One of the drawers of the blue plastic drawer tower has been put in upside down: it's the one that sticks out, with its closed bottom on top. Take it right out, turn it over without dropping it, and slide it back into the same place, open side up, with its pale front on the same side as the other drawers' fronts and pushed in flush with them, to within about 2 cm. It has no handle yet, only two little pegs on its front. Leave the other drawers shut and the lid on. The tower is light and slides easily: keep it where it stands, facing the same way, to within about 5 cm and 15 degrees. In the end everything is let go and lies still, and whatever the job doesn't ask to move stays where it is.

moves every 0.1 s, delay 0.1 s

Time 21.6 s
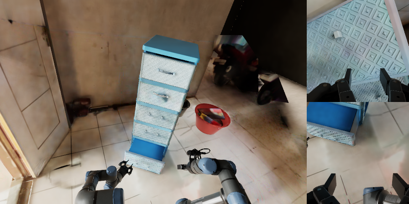C535 R594722384498588547600500505087 L503823446542527587416476548048

L531542503470477494500
L526537501475480496500
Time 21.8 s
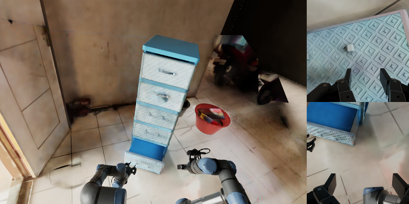C535 R594722384498588547600500505087 L510831447530544585408490538048

L517525500484487498500
L512517500489491499500
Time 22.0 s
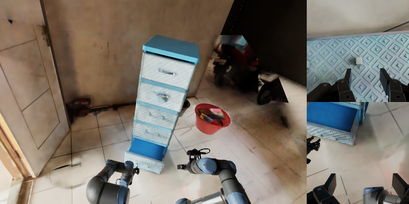C535 R594722384498588547600500505087 L514837447522555581404497528048

L505507500496496500500
L502503500
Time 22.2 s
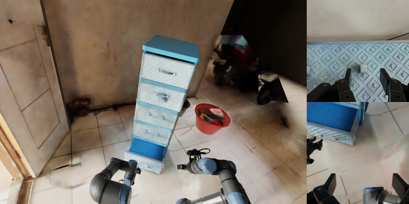C535 R594722384498588547600500505087 L516840447518560578403500523048

hold
hold
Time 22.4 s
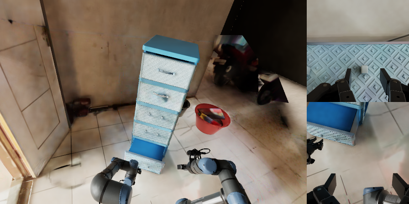C535 R594722384498588547600500505087 L516840447518560578403500522048

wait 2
L501501503500500500491
L501502505500500500491
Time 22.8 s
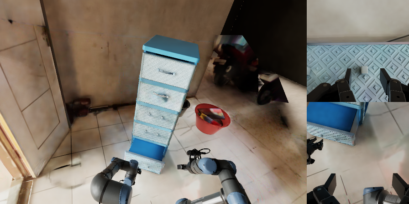C535 R594722384498588547600500505087 L516841447518560578403500522048

L503506513500500500491
L504509518
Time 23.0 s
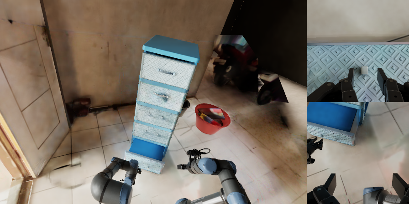C535 R594722384498588547600500505087 L516841448518560578403500522039

L505510521
L504509519
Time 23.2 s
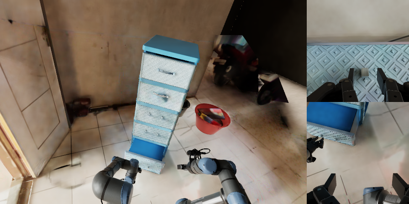C535 R594722384498588547600500505087 L517843452518560578403500522039

L503506514500500500461
L502504511500500500461
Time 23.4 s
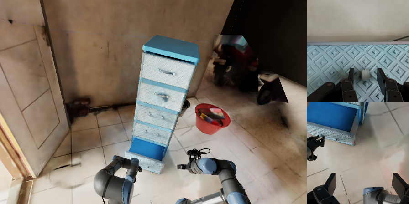C535 R594722384498588547600500505087 L518844455518560578403500522039

L501501505500500500461
L500500503500499500476
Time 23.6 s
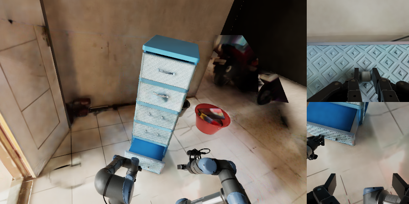C535 R594722384498588547600500505087 L518845456518560578403500522019

L500500501500499500486
L500500501500499500486
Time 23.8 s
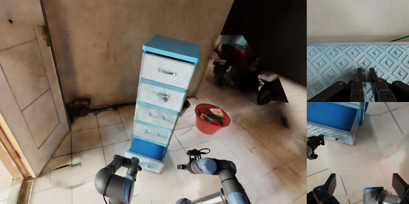C535 R594722384498588547600500505087 L518845456517560578402500522014

L501500501500500500486
hold
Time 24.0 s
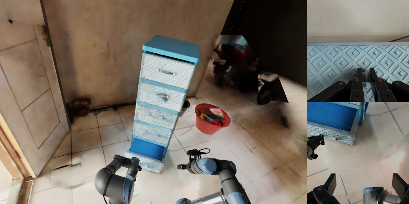C535 R594722384498588547600500505087 L518845457517560578402499522014

hold
R496504500499502498461 L499500496
R491508499499503496461 L498500492
